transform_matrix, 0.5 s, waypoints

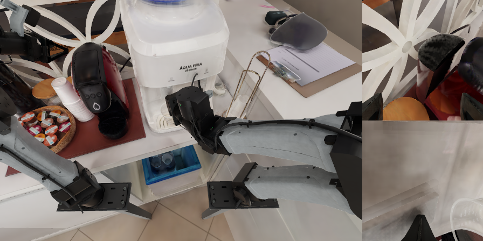R 280 -5 157, 84 44 -32, -27 -16 -95, 0. L 408 359 263, 71 -45 -54, -53 -85 1, 72. Camera -89 -38 571, 55 -1 -83, -1 -100 0
right matrix: 0.474 -0.272 0.838 0.280 -0.881 -0.163 0.445 -0.005 0.015 -0.948 -0.317 0.157; gripper: 0.000
left matrix: 0.462 -0.531 0.711 0.408 -0.276 -0.847 -0.453 0.359 0.843 0.013 -0.538 0.263; gripper: 0.072

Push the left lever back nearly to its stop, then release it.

right matrix: 0.474 -0.249 0.844 0.255 -0.880 -0.145 0.452 -0.018 0.010 -0.957 -0.288 0.171
left matrix: 0.418 -0.547 0.726 0.425 -0.258 -0.837 -0.483 0.355 0.871 0.015 -0.491 0.231; gripper: 0.011
